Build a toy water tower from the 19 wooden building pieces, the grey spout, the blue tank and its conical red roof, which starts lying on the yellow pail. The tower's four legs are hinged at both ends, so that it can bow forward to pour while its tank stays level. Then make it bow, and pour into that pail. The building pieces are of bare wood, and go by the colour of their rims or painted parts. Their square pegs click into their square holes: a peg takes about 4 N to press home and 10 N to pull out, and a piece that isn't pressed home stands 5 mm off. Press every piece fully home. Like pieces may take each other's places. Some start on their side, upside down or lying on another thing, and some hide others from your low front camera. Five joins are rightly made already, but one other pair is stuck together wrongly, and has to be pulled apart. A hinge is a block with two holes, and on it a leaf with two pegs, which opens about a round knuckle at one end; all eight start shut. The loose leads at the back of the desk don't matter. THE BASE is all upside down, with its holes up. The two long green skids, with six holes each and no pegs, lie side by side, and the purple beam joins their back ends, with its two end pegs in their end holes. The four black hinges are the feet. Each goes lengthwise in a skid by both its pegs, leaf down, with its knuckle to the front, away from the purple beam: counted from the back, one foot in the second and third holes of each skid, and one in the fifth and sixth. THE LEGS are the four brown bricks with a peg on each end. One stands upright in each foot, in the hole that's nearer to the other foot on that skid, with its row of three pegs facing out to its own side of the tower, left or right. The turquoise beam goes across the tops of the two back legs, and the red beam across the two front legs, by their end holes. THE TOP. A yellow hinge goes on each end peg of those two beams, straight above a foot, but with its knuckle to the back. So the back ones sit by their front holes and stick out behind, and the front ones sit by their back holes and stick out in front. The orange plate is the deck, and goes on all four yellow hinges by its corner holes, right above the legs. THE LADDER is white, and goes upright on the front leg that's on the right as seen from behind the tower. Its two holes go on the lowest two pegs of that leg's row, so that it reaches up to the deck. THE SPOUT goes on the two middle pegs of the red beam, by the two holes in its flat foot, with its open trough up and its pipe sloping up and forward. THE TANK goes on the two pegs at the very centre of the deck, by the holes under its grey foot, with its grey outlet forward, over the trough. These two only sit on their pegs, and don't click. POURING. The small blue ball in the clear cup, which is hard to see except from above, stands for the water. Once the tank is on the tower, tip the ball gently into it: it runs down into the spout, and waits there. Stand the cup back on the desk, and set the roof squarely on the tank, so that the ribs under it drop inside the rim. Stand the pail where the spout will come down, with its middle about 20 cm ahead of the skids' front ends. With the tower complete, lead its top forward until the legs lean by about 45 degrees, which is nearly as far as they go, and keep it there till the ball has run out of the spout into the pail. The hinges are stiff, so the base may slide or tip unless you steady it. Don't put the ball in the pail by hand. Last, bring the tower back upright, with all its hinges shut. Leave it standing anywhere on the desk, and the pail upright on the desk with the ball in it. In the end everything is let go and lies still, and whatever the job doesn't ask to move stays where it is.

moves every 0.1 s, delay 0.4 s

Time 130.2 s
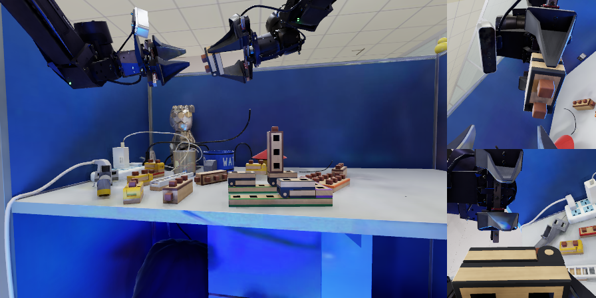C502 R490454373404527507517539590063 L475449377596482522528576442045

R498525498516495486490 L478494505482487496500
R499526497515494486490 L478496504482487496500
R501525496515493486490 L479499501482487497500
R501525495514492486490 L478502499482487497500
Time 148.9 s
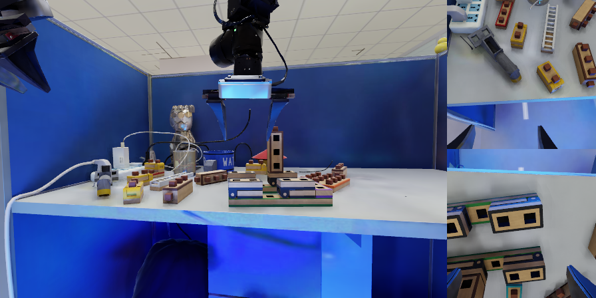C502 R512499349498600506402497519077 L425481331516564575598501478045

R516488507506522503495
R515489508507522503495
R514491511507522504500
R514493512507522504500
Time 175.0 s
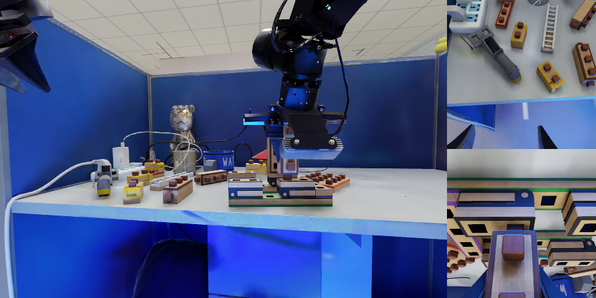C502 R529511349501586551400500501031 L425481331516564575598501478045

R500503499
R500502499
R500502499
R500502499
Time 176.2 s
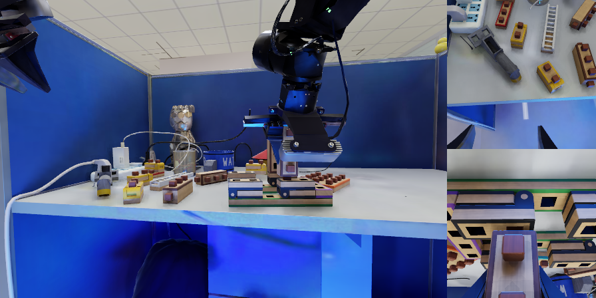C502 R529512349501586551400500501031 L425481331516564575598501478045

R501505498499500499490
R502505497
R502507496498500498490
R503509494497500498490
R504510494497500498490
R504510494497500498490
R506514491495500497490
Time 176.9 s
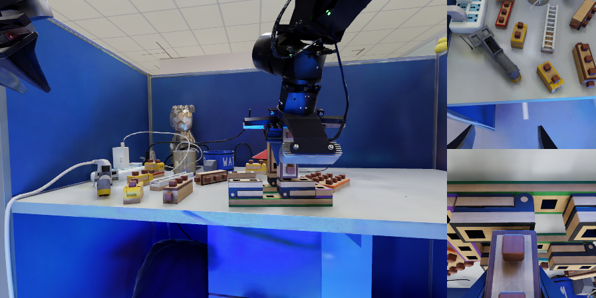C502 R529513349501586551400500501031 L425481331516564575598501478045

R508518487493500496490
R509520484491500495490
R510523480489499495490
R509522481490499495490
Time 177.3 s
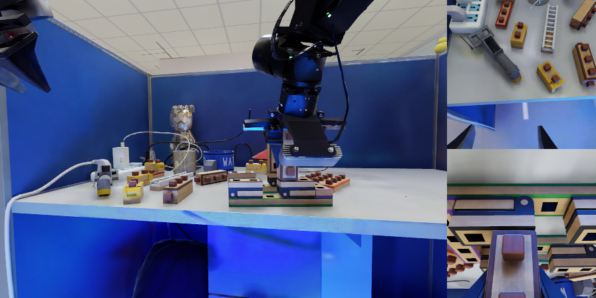C502 R529514349501586551400501501032 L425481331516564575598501478045

R509521482490499496490
R506515487493500497490
R503509492495500499490
R502506496497500499490
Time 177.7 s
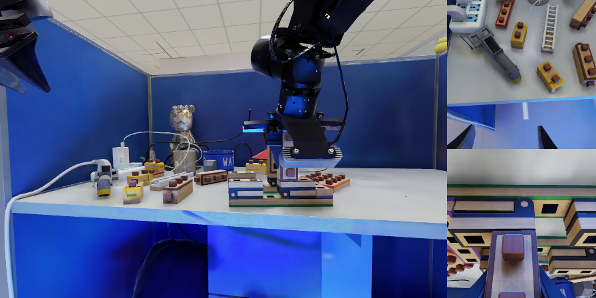C502 R529514349502586551400502501031 L425481331516564575598501478045

R500502499499500500490
R501503498
R501504497
R501503497
R501503498
R501504497
R501504497
R501503498
R501503498
R501504497
R501504497
R501503498
R501503498
R501504497
R501504497
R501503497
R501504497
R501504498
R501503498
R501503497
R501503497
R501504497
R501504497
R501503498
R501503498
R501504497
R501504497499500500515
R501503498499500500515
R501503498499500500511
hold
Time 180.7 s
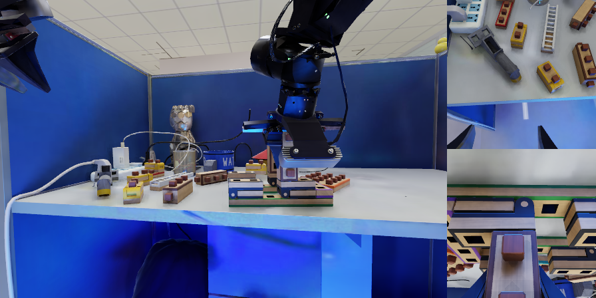C502 R529514349502586551400502501031 L425481331516564575598501478045

hold
hold
hold
hold
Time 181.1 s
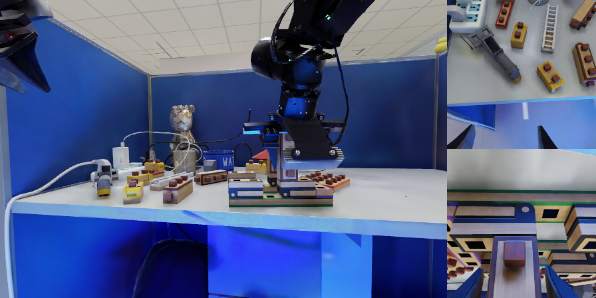C502 R529515348502586550400502501045 L425481331516564575598501478045

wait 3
R499492496
R499484491
R500470485
R500461481
R501453482500506502500
R502449484500511505500
R502457491501516507500
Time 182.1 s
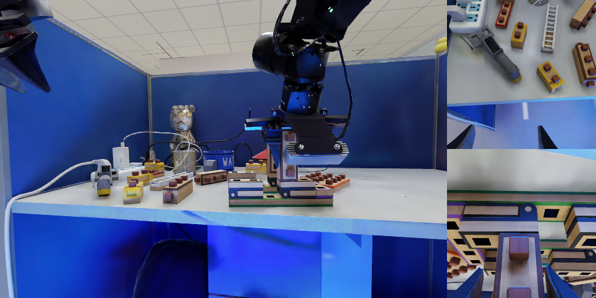C502 R529510345501587549400502500045 L425481331516564575598501478045

R501467495500519509500
R500477500500520509500
R499481503500520510500
R498485505500520510500
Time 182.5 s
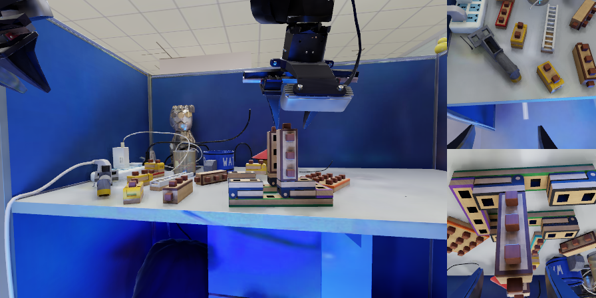C502 R528494341501586550400496508045 L425481331516564575598501478045

R498486507501520510500
R498489508501521510500
R498490509501521510500
R497491510501520510500
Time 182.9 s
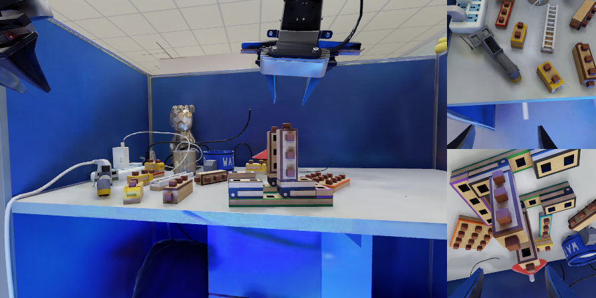C502 R527484342502587550407483533045 L425481331516564575598501478045

R497491511501520510500
R497493511501520511500
R497494512501521511500
R496495513501521511500
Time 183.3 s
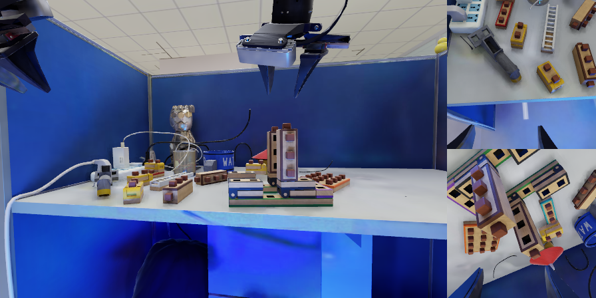C502 R525480345503587550421472554045 L425481331516564575598501478045

R496496513501520511500
R496497513502520511500
R496498513502520511500
R495499514502520511500
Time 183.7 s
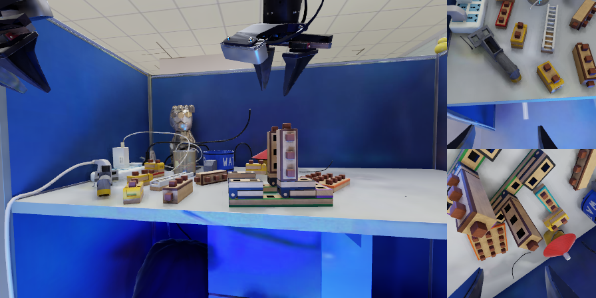C502 R523478349504587550440462571045 L425481331516564575598501478045

R496499515502521511500
R496499516502521511505
R496500516502520511505
R497501516502520511500
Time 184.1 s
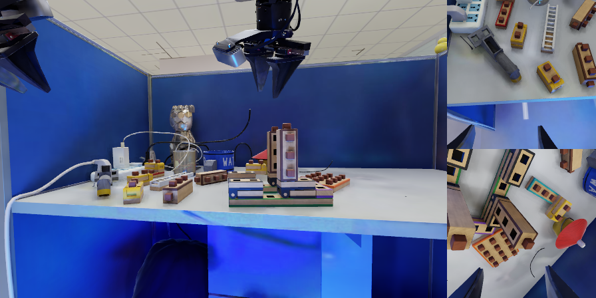C502 R521479354505587550464455582045 L425481331516564575598501478045

R496502516502520511500
R496503517502520512500
R496503517502520512500
R495504517502520512500
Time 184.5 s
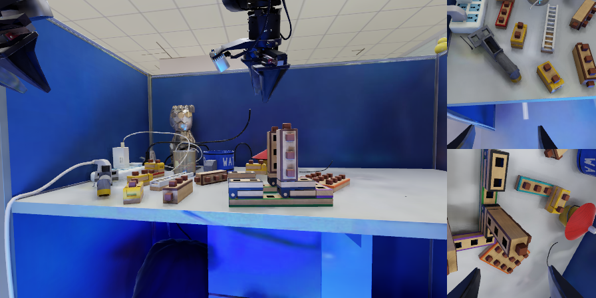C502 R519480360506587550488451586050 L425481331516564575598501478045

R494505517502520512500
R495506518503520513500
R495506518503520513500
R495506519503520513500
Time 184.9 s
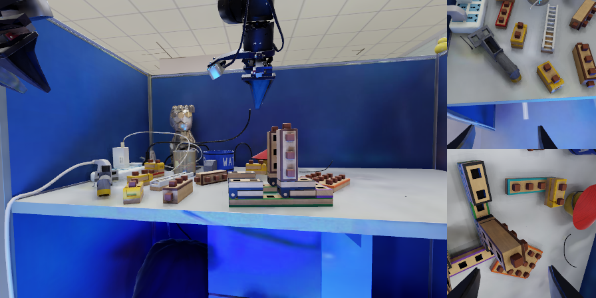C502 R518482367507587549519451585050 L425481331516564575598501478045

R495507519503520513500
R496508519503520513500
R495508519503520513500
R496509520503520512500
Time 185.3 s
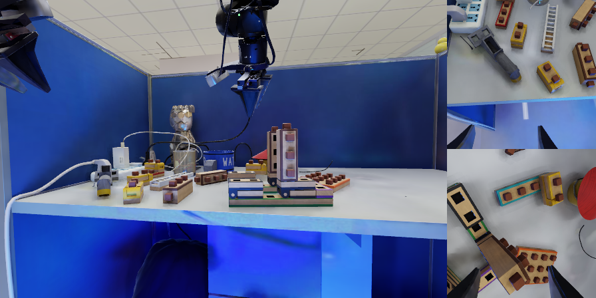C502 R516486373507587549545453576050 L425481331516564575598501478045

R497509519503520512500
R497510519504520513500
R497511520504520513500
R497512520504519513500
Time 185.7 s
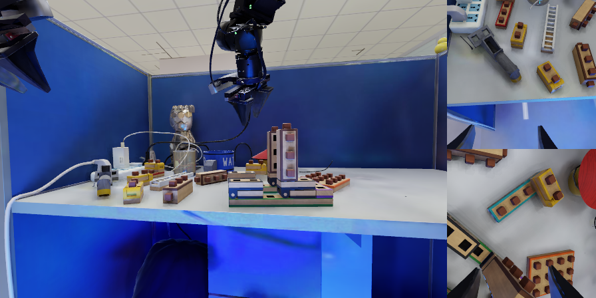C502 R515491380508587548568460561050 L425481331516564575598501478045

R498513520503519513500
R498513520504520513500
R499514520504520512500
R500516519504520512500
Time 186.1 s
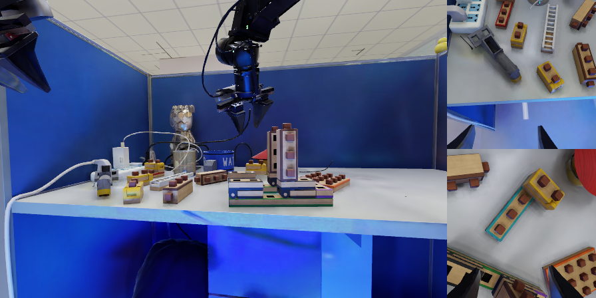C502 R515497386508587548585469542050 L425481331516564575598501478045

R501516519504520513500
R501517519504519513500
R500516517504518512500
R500511513503513508500
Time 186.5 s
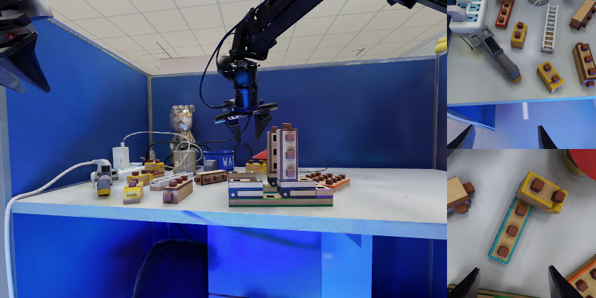C502 R516505393509587548596480519050 L425481331516564575598501478045

R500508509503510506500
R500507506503507505500
R500508505502506505500
R501506505502505504500
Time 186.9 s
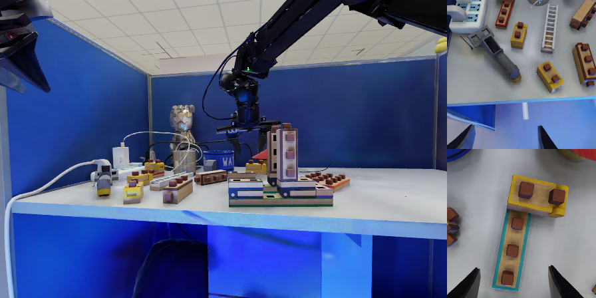C502 R517512398509587548600491499050 L425481331516564575598501478045

R500504505502505503500
R500505504502505503500
R501505504501505503500
R501504504502504503500
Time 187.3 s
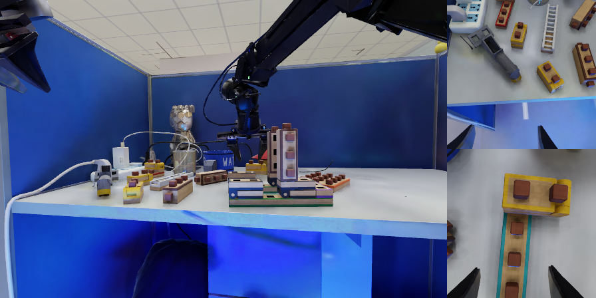C502 R517517399508587548599496491050 L425481331516564575598501478045

R501502504502503502500
R499499503
R499496503
R499496503
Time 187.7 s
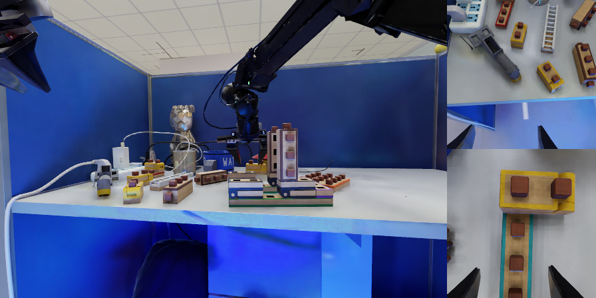C502 R518520399508587548599498486050 L425481331516564575598501478045

R499497503
R499497502
R499496502
R499496503
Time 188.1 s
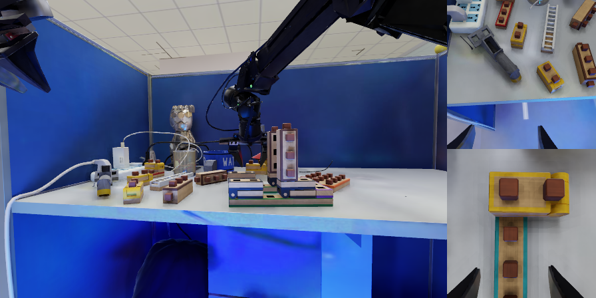C502 R519521400509587548599499484050 L425481331516564575598501478045

R499496502
R499496502
R499497502
R499497502
R499496502
R499496502
R499496502
R499496502
R499496502
R500497502
R500497502
R500497501
R500498501
R500498501
R500498501
